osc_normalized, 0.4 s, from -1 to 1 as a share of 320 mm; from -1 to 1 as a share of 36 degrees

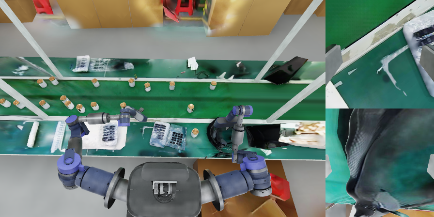R 423 -439 137, 1 0 -100, 13 -99 0, 90. L 496 172 187, 35 -23 -91, -57 -82 0, 72. Camera -102 9 1404, 48 1 -88, 2 -100 1

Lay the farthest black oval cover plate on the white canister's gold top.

[0.055, 0.416, 0.009, 0.057, -0.039, 0.681, -0.99, 0.000, 0.000, 0.000, 0.000, 0.000, 0.000, -0.59]
